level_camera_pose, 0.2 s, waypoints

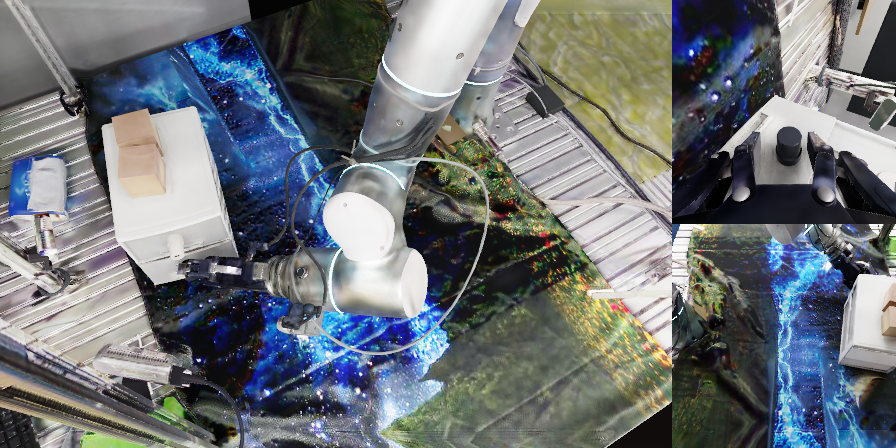R -241 829 320, -87 44 20, -47 -87 -15, 45. Camera 895, 2 89 45, 100 -3 0
R440707330413544520453413485045

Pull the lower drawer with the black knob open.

R440707330413544520453413485041
